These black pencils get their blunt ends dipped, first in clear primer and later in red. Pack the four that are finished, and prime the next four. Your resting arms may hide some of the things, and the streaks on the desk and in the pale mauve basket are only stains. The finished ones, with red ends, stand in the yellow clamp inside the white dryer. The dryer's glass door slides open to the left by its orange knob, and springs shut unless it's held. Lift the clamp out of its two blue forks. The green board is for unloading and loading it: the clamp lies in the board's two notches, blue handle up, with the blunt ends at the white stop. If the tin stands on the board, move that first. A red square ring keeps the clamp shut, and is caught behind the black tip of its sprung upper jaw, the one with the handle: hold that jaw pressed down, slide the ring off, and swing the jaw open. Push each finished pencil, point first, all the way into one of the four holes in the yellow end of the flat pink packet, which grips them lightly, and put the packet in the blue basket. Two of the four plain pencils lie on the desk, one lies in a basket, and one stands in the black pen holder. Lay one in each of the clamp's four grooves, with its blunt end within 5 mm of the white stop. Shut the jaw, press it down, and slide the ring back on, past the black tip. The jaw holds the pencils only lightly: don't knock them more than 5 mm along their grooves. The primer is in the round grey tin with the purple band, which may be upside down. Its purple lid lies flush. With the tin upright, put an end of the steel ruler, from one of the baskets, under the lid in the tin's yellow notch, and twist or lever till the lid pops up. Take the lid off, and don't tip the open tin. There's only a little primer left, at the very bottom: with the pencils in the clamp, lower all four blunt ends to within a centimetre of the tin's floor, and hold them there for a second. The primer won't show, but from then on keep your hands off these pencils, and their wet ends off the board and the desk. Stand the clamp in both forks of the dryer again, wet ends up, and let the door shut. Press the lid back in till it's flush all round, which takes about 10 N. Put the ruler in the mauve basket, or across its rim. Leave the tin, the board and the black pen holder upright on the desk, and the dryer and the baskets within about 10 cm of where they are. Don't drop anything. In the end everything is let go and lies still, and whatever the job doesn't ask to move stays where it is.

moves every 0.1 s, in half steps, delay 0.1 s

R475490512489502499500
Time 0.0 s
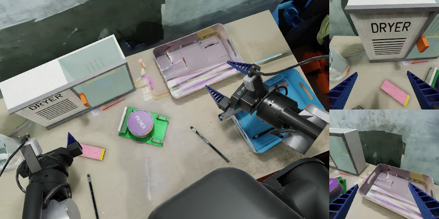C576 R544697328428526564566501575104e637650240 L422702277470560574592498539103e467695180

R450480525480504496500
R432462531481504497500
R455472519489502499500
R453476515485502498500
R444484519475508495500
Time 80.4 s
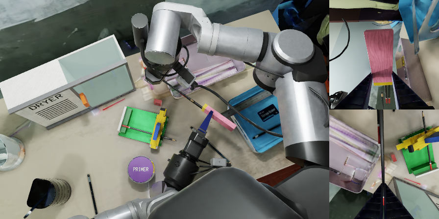C576 R502709328502600499440500420005e567636309 L542709300552500585500600500040e453685209

R505502503
R504502500
hold
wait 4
R510500490
R522500480
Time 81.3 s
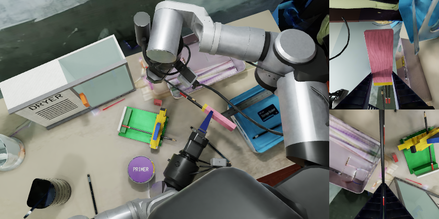C576 R503709328502600499440500420005e568636309 L542709300552500585500600500040e453685209

R523500479
R520498481
R527498476
R536498472
R546496462
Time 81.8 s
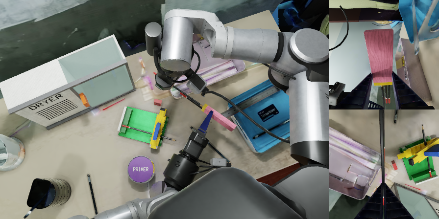C576 R510709323502600499440500420005e576635309 L542709300552500585500600500040e453685209

R554496457
R545498463
R542498466
R538496468
R534498471
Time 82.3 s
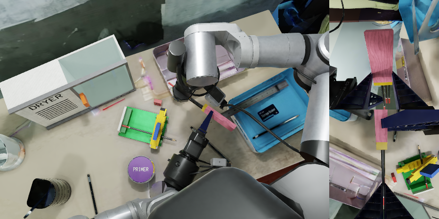C576 R522709314502600499440500420004e589633307 L542709299552500585500600500040e453685209

R522498480
R520498484
R519498486
R516498488
R512500491
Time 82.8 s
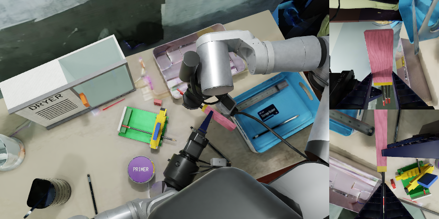C576 R528709309502600499440500420004e595631306 L542709299552500585500600500040e453685209

R508500493
R510500494
R510500494
R511500492
R511500492
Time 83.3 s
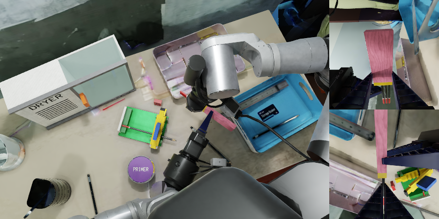C576 R531708307502600499440500420004e598630305 L542709299553500585500600500040e453685209

R508500493
R506500497
R504502497 L496500503
R504502497 L496500503
R504502497 L496500503
R504502497 L496500503
R504502497 L496500503
R504502497 L496500503
R504500497 L496500503
R504500497498500499514 L496500503
R504500497498500499510 L496500503
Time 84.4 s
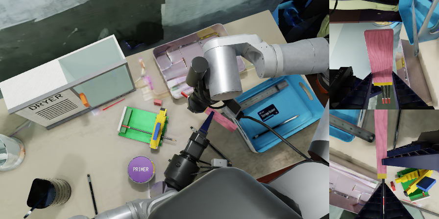C576 R531708306501600499440500420006e599629304 L543709299553500585500600500040e453685209

R503500499499502497507 L496500503
hold
R495498502
R494498503
R471484511
